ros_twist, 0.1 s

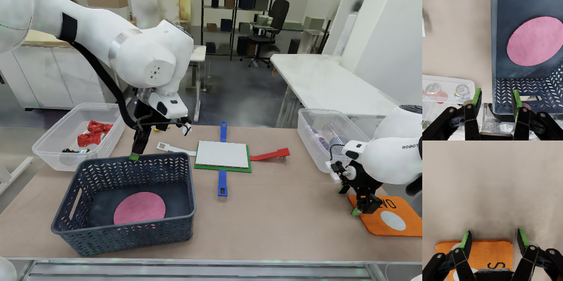R 321 -452 4, 0 0 -100, 100 -1 0, 76. L 374 215 154, -14 39 -91, -98 -17 8, 48. Camera -82 23 555, 79 -4 -61, -1 -100 5

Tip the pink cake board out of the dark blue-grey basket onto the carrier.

right_twist: {linear: {x: 0.000, y: 0.000, z: 0.000}, angular: {x: 0.00, y: 0.00, z: 0.00}}
right_gripper: {position: 0.076}
left_twist: {linear: {x: 0.005, y: -0.003, z: -0.083}, angular: {x: 0.00, y: 0.00, z: 0.00}}
left_gripper: {position: 0.048}
